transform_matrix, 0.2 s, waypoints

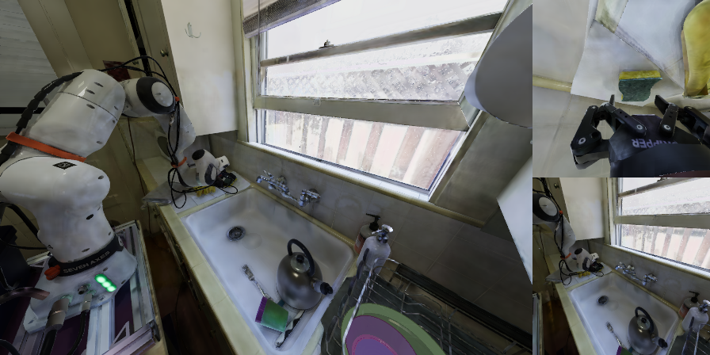R 593 347 43, 58 34 -74, -51 86 0, 88. Camera 176 -539 556, 57 67 -47, 76 -65 1
matrix: -0.642 -0.506 0.576 0.593 -0.378 0.862 0.337 0.347 -0.668 -0.001 -0.745 0.043; gripper: 0.088

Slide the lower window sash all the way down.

matrix: -0.642 -0.507 0.576 0.585 -0.378 0.862 0.337 0.341 -0.667 -0.002 -0.745 0.071
